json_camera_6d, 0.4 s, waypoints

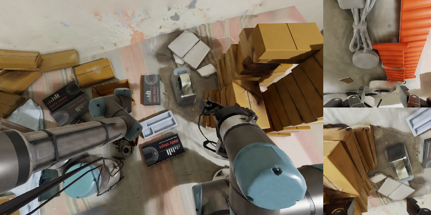R 202 -15 463, 19 -37 91, -97 -22 11, 87. L -187 224 718, -3 96 28, 100 4 -5, 61. Camera 761, -3 -37 -93
{"right": {"position": [0.202, -0.015, 0.463], "rotation": [-0.155, 0.901, 0.404, -0.970, -0.217, 0.112], "gripper": 0.087}, "left": {"position": [-0.187, 0.224, 0.718], "rotation": [0.059, -0.280, 0.958, 0.998, 0.041, -0.050], "gripper": 0.061}}

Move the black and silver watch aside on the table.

{"right": {"position": [0.202, -0.015, 0.463], "rotation": [-0.156, 0.901, 0.404, -0.970, -0.218, 0.112], "gripper": 0.087}, "left": {"position": [-0.186, 0.224, 0.719], "rotation": [0.053, -0.280, 0.959, 0.998, 0.032, -0.046], "gripper": 0.021}}
